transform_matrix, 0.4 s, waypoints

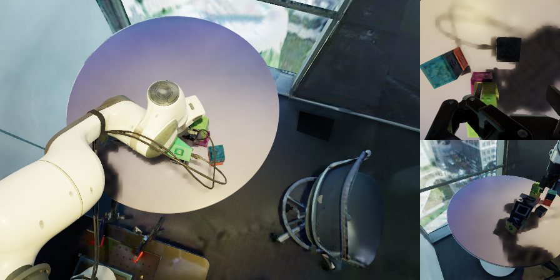R 557 -121 180, 1 1 -100, -2 100 1, 87. Camera 321 -304 1051, 28 9 -95, 30 -95 0
matrix: -1.000 -0.016 0.007 0.557 -0.016 1.000 0.009 -0.121 -0.007 0.009 -1.000 0.180; gripper: 0.087

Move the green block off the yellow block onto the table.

matrix: -0.999 -0.033 -0.005 0.629 -0.033 0.999 -0.006 -0.160 0.005 -0.006 -1.000 0.206; gripper: 0.088
